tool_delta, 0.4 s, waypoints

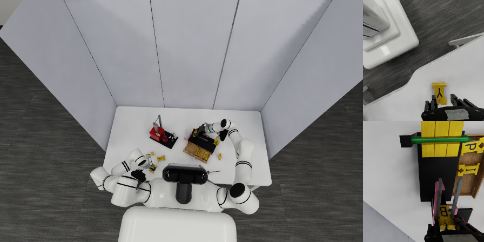R 108 1310 637, -48 83 27, -49 0 -87, 36. L -209 1396 403, 6 99 12, -89 0 46, 36. Camera 1458, 0 88 48, 100 0 0

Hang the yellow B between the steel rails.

R502499500500500501514 L500500507500500500501
